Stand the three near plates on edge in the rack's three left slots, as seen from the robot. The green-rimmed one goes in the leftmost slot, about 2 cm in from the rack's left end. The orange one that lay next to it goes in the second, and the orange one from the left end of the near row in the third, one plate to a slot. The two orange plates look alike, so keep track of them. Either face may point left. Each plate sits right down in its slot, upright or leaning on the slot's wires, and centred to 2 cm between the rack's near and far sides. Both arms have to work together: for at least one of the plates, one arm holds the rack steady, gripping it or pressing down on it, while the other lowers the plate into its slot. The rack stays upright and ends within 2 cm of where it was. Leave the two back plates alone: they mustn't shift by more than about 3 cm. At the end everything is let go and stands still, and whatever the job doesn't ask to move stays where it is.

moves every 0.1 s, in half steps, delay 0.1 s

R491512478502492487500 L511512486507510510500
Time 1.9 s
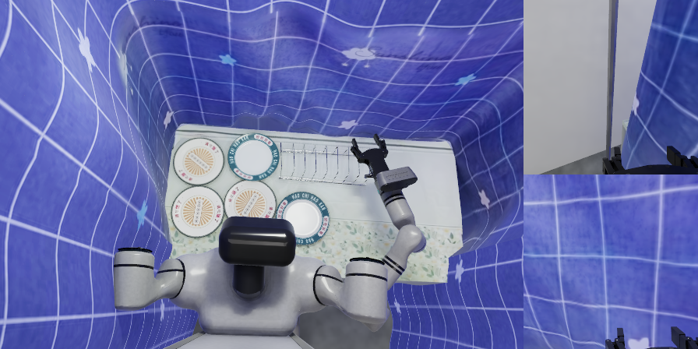C571 R578764367477524594597503523064e565758249 L395768352535557574591497459065e400749261

R482522460506484472500 L522524474513520522500
R480532450504482468500 L528534466513520522500
R478534449505482469500e514484443 L529534467515520521500
R478534449505482469500e517480440 L528536466515520521500
R490538446504484468500 L528536466515520523500
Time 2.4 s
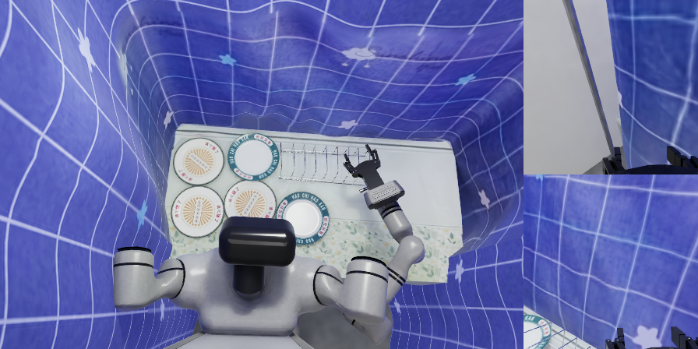C571 R572771356469526591589473538064e565756241 L401775345537555575579523443065e408752254

R486536448505484466495 L531534465515520523500
R479536447505482469495 L532534464513520522500
R476534448507482470494e499480454 L532534464513520522500
R478534446507484470500e502476450 L532534464515520523500
R486534442505486469495 L533532462515518523500e539498457
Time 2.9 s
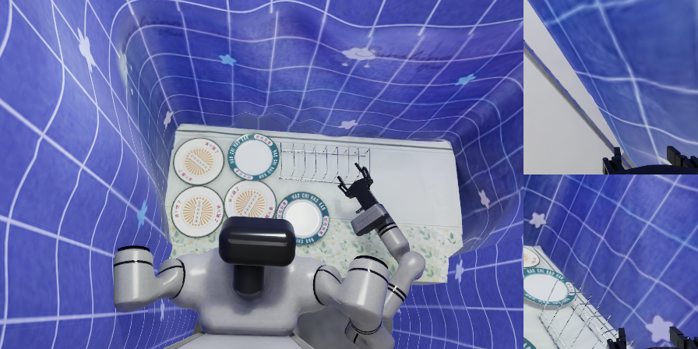C571 R567778345463530588571448548060e564753232 L408782337539553575560547435065e417755248

R483534443505484469495 L534532461515518523500e537494453
R476532442507482468504 L531530458514518525495
R474530444508482469500e491476461 L532530459512518524495
R474528444507482470505e495472459 L536528462515518523495
R482530440505484469500 L537528460515518523500e538486458
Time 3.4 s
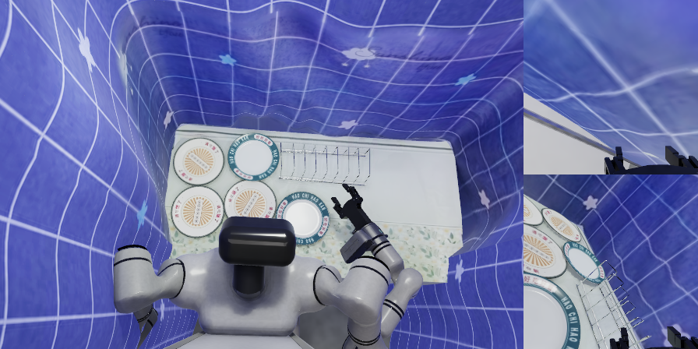C571 R561786331459535584543426552054e560748223 L416790328541552575534568435060e427754239

R480530440508482469500 L540526460513518522500e534480453
R474530441510482470500 L534528458514516525500
R474534441507484470500e482472467 L534528461515516526500
R472534440507484470500e486468465 L538530461514516525500
R481538441507484470500 L537534463511516523500e528472459
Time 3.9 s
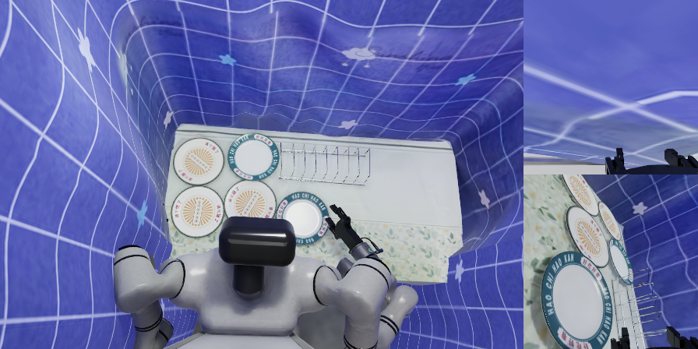C571 R554794316456541580509414549053e555743215 L426797318542551575503582442059e437751231

R484536451506488475500 L528532466510512520500
R483528463504490481500 L519526471508508516500
R487524471502492487500e497482483 L517522477504506511500
R488522476503494490500e507480483 L515518483503506510500
R497520478500496490500 L512516487503504510500e501482478
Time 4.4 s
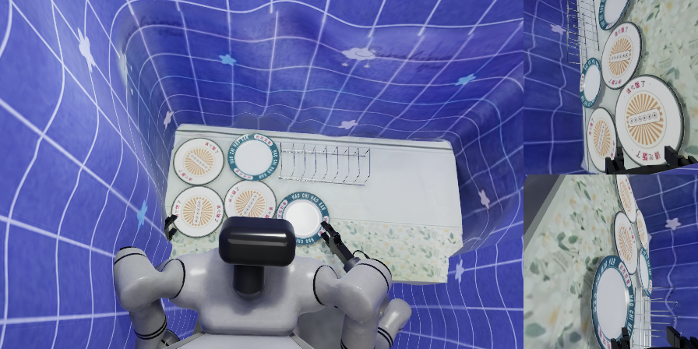C571 R550802306456546577485411544053e552739211 L433804311542552574483585450059e442746224

R496516482500498493500 L511514488502502507500e495480476
R495512486500498493500 L503514485501502506500
R494510488501498496500e507488490 L503510490
R496508492501498496500e513486489 L505508494500502503500
R501510488499498494500 L506508492502502504500e484482481
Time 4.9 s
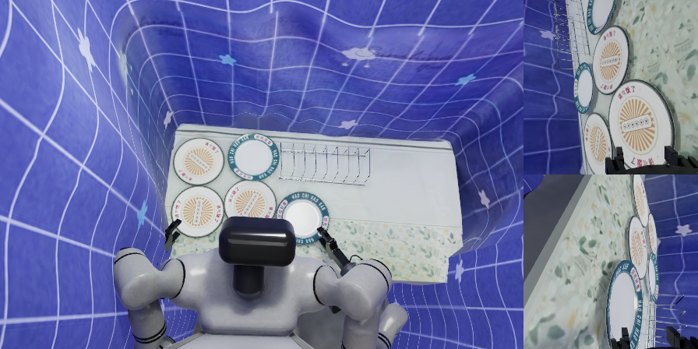C571 R548805302457547577479412543053e552737209 L436806309541553575477585452059e442743221

R498510489 L506508492502502504500e479478475
R497510490501498496500 L501510488499502504500
R496504495 L499506494
Re508492496 L500502497
Re509494494
